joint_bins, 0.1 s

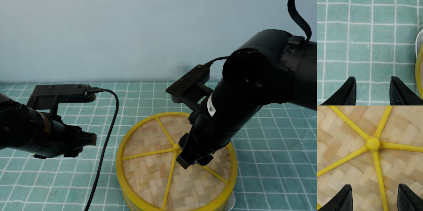R joints 44 89 -74 -1 64 0, 237 -48 187, 17 18 -97, 72 -69 0, 40. L joints -25 72 -48 10 47 -31, 266 200 162, 41 -1 -91, -2 -100 0, 28. Camera 14 13 538, 69 2 -72, -1 -100 -3

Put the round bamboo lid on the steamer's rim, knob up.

128 126 129 128 129 128 102 128 128 128 128 128 128 74
